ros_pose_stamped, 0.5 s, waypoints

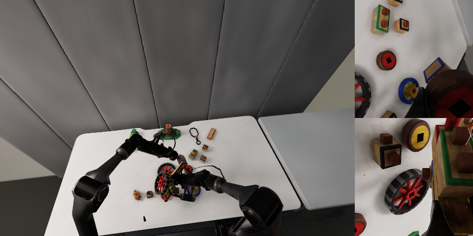R 247 -40 139, 29 61 -74, 3 77 64, 31. L 349 -43 224, -3 -76 -65, -42 -58 70, 51. Camera -75 -47 1007, 65 -4 -76, -9 -100 -3
right_pose: {position: {x: 0.2469, y: -0.0402, z: 0.1394}, orientation: {x: 0.066, y: 0.930, z: 0.336, w: 0.134}}
right_gripper: {position: 0.0309}
left_pose: {position: {x: 0.3486, y: -0.0432, z: 0.2243}, orientation: {x: 0.886, y: -0.201, z: 0.079, w: 0.411}}
left_gripper: {position: 0.0512}

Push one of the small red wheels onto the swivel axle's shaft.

right_pose: {position: {x: 0.2469, y: -0.0402, z: 0.1394}, orientation: {x: 0.067, y: 0.930, z: 0.335, w: 0.134}}
right_gripper: {position: 0.0000}
left_pose: {position: {x: 0.3457, y: -0.0509, z: 0.2182}, orientation: {x: 0.887, y: -0.207, z: 0.068, w: 0.407}}
left_gripper: {position: 0.0109}
